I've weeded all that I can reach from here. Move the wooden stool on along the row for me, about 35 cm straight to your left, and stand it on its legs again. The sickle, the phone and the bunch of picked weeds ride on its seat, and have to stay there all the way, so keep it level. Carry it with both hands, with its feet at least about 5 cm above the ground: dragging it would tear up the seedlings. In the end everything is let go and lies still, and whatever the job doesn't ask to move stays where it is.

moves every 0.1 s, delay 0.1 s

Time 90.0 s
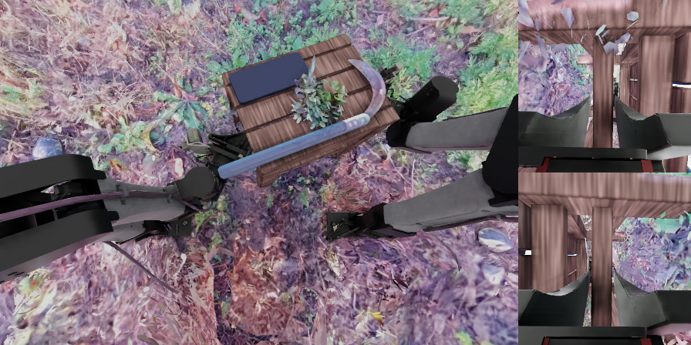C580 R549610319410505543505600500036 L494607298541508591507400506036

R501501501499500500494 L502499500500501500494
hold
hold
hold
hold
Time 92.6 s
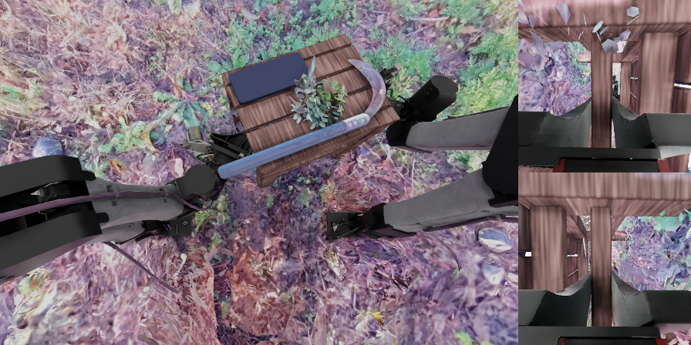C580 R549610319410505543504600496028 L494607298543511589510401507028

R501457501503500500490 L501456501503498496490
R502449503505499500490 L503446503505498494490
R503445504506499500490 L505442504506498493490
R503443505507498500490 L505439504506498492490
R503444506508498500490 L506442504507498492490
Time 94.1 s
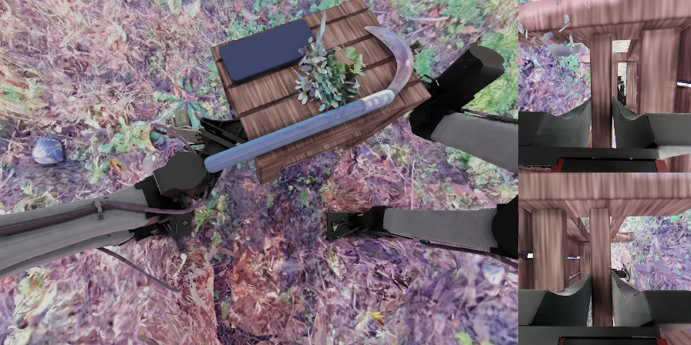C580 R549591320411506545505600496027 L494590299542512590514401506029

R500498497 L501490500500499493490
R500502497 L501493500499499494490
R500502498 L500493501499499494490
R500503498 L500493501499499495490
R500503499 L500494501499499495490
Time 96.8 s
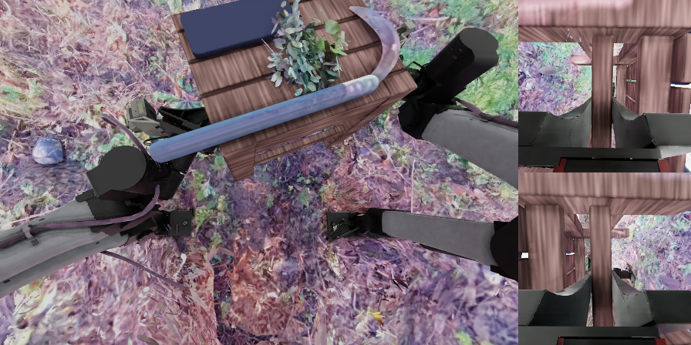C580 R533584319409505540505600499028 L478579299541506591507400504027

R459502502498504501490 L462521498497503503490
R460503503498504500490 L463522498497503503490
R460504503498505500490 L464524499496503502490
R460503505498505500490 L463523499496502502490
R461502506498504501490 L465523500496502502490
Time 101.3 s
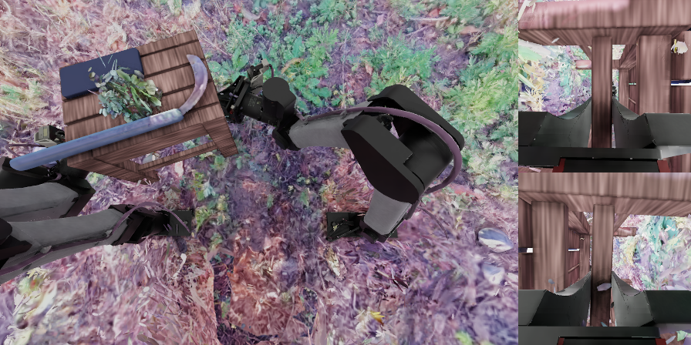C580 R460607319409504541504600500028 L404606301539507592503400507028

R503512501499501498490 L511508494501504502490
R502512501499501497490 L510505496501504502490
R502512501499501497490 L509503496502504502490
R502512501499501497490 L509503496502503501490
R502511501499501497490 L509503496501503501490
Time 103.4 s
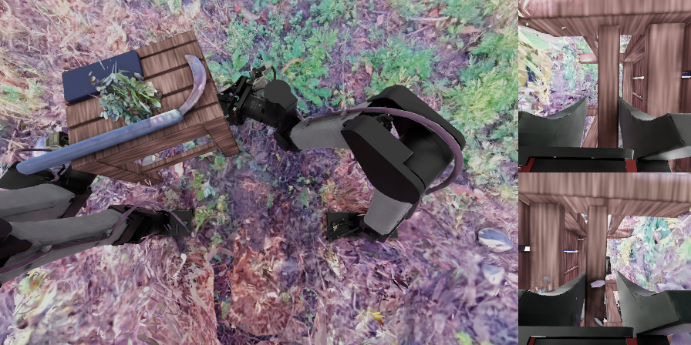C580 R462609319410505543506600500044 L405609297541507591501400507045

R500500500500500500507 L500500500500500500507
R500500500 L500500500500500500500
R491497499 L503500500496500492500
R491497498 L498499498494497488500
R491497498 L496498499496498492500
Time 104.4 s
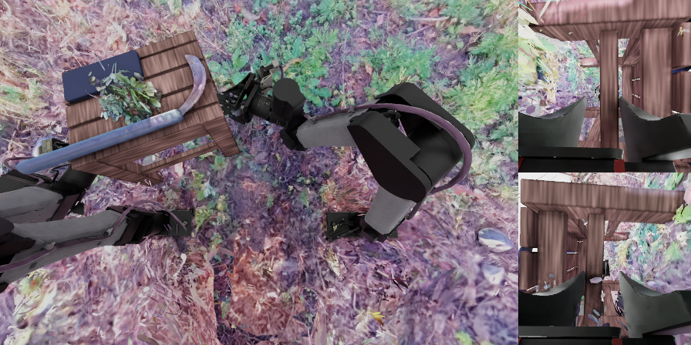C580 R466609321411505545507600501052 L402609295537506593502400506051

R496497497 L498499500497499494500
R497497496 L497499501
R498497497 L498500501
R498497497 L498500501
R499497498
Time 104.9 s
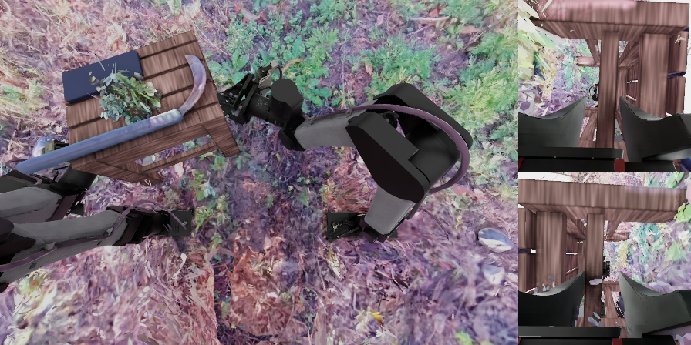C580 R465609321411506545507600500052 L402608295537506593495401509051

R499497498
R499497498
R499497498
R504493500 L495497501500498502500
R508489501 L490494501500497503500
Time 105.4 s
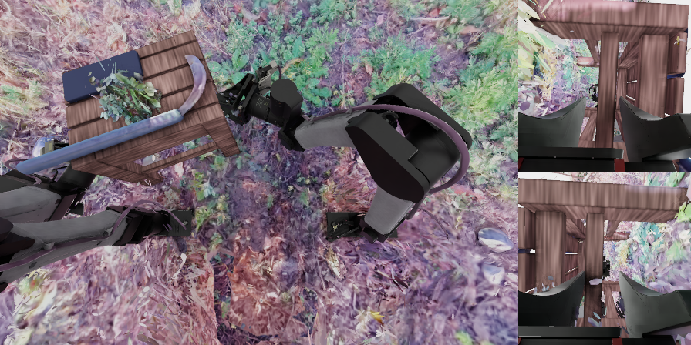C580 R465609321411506545506600500052 L401608295537506593494401509051

R517487504500500500500 L478493500499493504500
R526484506500500499500 L470492499499490505500
R534483505500500500504 L464495498499488509506
R539482508501502500505 L466496497499489508506
R537481509501503501500 L470498497499490507500
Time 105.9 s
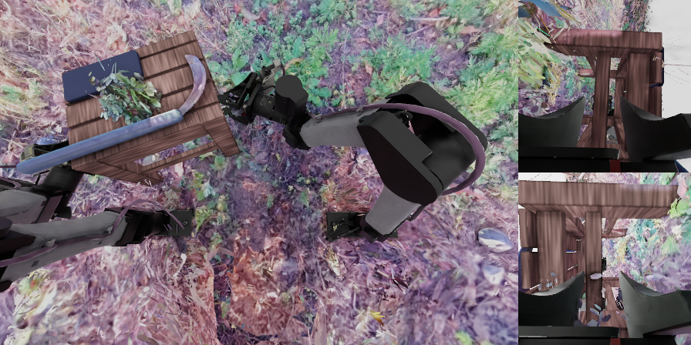C580 R468609320410509543509600497053 L393606295527508596496401510053

R526476506503502503500 L480500498499493505500
R522473504504501503519 L484500498498494502519
R521476504504502503519 L485500497498495501519
R522476505504502503511 L484499497499495502511
R521476506504503503500 L487500497499495503500
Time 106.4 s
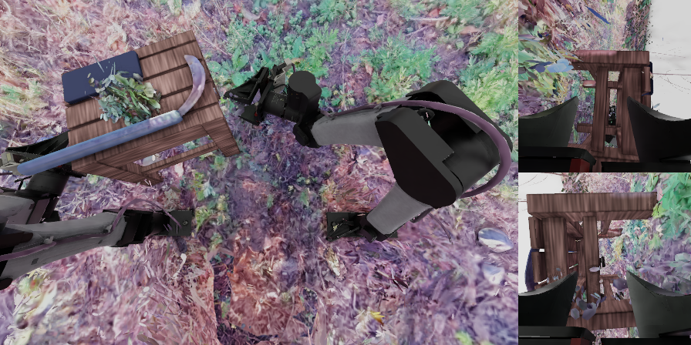C580 R476610322410513543511599494075 L383605294516511598500401511075

R520476505504503503500 L489500498499496503500
R519477505504503503500 L490500498499496502500
R519478505504503503512 L490499498499497502512
R519479505503503503512 L490499498499496501512
R518479504503503503507 L491500498500497502507
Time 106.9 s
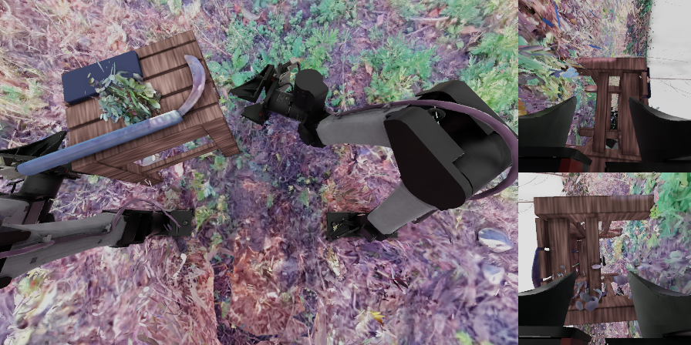C580 R479609322411513543511599494083 L379605293511512599503401512084

R516478504504503503500 L494501499
R514478504504503503500 L498502499
R513479505504503503500 L499501500
R513479505504503503500
R513479505504503503500
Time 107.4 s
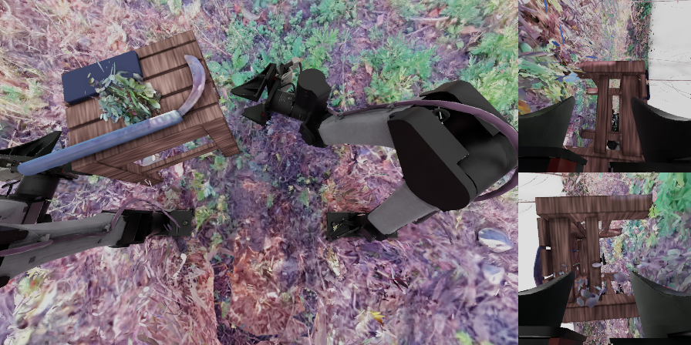C580 R481609322411513543511599493086 L377605292509512599505401511087

R510481505504503503500
R505488502502501502500
R502496501
hold
hold
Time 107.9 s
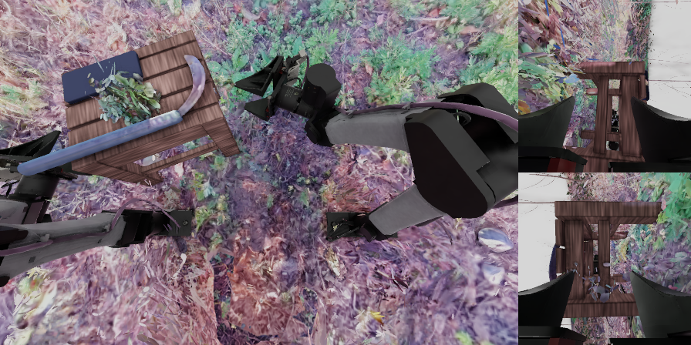C580 R483604323411509545509600497086 L377605292509512599504401511087

hold
hold
hold
hold
hold
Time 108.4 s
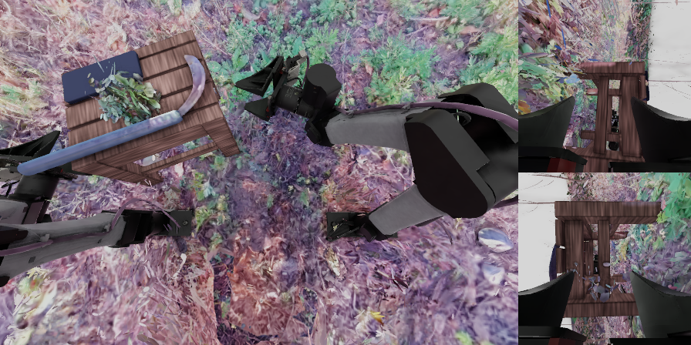C580 R484604323411509545509600496086 L377605292509512599504401512087

hold
hold
hold
hold
hold
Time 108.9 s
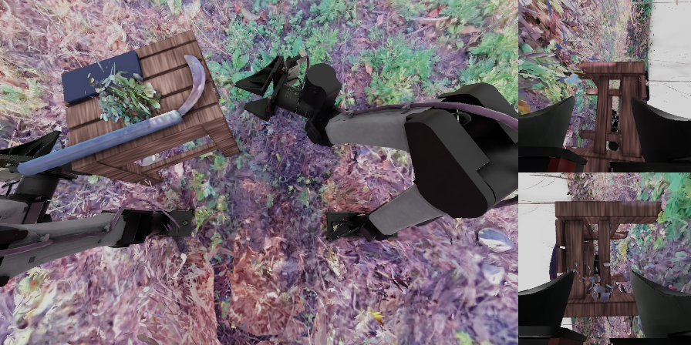C580 R484604323411509545508600496086 L377605292509512599504401512087

hold
hold
hold
hold
hold
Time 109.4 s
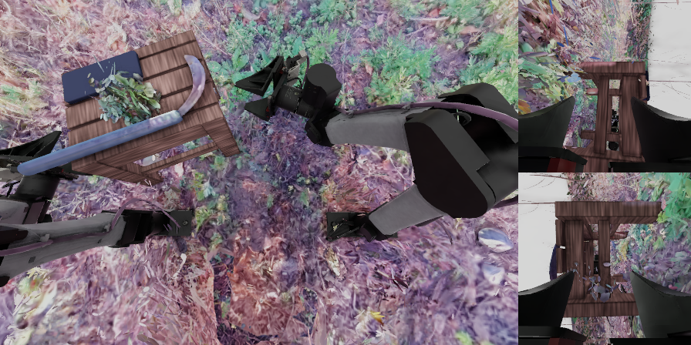C580 R484604323411509545508600496086 L377605292509512599504401512087

done
